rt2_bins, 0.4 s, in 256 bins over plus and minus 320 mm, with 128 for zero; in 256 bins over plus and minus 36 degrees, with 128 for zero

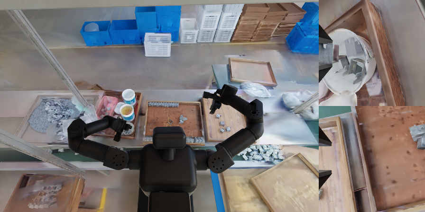R 463 -378 217, -11 16 -98, 96 -24 -15, 39. L 387 324 80, 39 -12 -91, 35 94 3, 31. Camera -198 20 1274, 56 3 -83, 1 -100 -2

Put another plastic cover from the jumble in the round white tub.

0 128 128 128 128 128 128 164 128 128 122 128 128 128 203
